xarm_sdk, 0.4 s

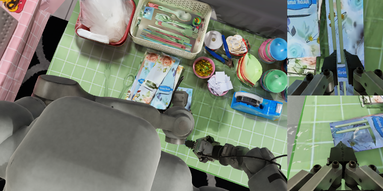R 173 -167 9, 0 74 -67, 100 0 0, 0. L 265 -114 27, 20 -1 -98, 22 -97 6, 10. Camera 65 -57 1495, 15 5 -99, 34 -94 0
right.set_servo_cartesian([173.5, -167.0, 9.0, 179.6, -48.0, 90.2])
right.set_gripper_position(0)
left.set_servo_cartesian([265.4, -113.6, 26.8, 176.7, -11.4, 13.1])
left.set_gripper_position(86)

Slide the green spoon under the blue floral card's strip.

right.set_servo_cartesian([172.3, -168.3, 7.2, 179.9, -47.7, 90.0])
left.set_servo_cartesian([268.2, -77.1, 67.7, 177.3, -11.3, 6.2])
left.set_gripper_position(241)
